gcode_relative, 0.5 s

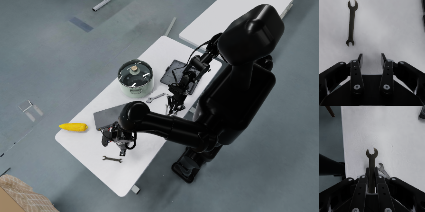R 274 37 67, 3 53 -85, 100 -6 0, 12. L 326 392 76, 13 3 -99, 64 -76 7, 43. Camera -53 507 1113, 34 -37 -86, -75 -66 -1

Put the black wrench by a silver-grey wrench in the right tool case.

T1 G91 G1 X16.6 Y-59.5 Z1.0 A-0.1 B-0.2 C-4.1 S0.0
T2 G91 G1 X9.9 Y43.0 Z-10.2 A2.7 B0.8 C-6.0 S43.9
